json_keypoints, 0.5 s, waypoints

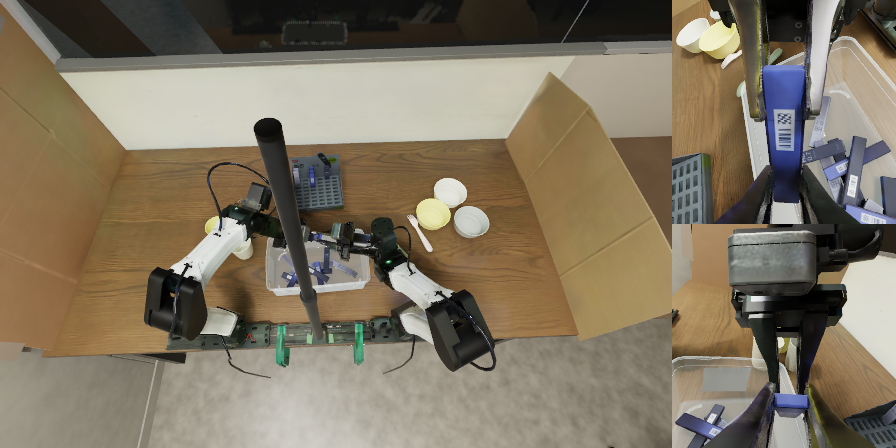R 224 -10 221, 25 96 -8, 93 -22 29, 18. L 243 24 185, 1 -81 -59, -93 21 -30, 17. Camera -166 -43 1007, 48 -2 -88, -4 -100 0
{"right": {"points": [193.6, -125.9, 231.1, 206.4, -6.1, 215.5, 241.9, -14.5, 226.5]}, "left": {"points": [241.9, 121.1, 256.0, 225.9, 28.3, 179.3, 260.5, 20.5, 190.6]}}

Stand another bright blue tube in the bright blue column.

{"right": {"points": [193.0, -126.5, 230.1, 211.2, -7.9, 215.9, 237.7, -14.4, 224.1]}, "left": {"points": [242.2, 121.2, 256.1, 215.5, 30.8, 176.0, 271.3, 18.1, 194.1]}}
